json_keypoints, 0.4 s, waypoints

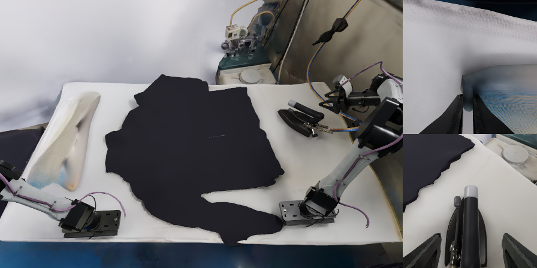R 410 -546 188, 52 59 -62, 75 -67 -1, 58. L 126 698 31, 0 -1 -100, 100 9 0, 9. Camera -155 13 869, 53 -3 -85, -5 -100 1
{"right": {"points": [348.1, -616.5, 262.5, 381.1, -519.8, 188.5, 439.1, -571.7, 187.5]}, "left": {"points": [125.5, 699.6, 151.0, 140.0, 699.2, 31.0, 111.3, 696.8, 31.0]}}

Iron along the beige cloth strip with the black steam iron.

{"right": {"points": [347.9, -616.4, 261.9, 380.9, -519.4, 188.3, 439.0, -571.4, 187.2]}, "left": {"points": [124.9, 699.7, 157.2, 149.1, 700.2, 37.2, 100.9, 696.3, 37.2]}}
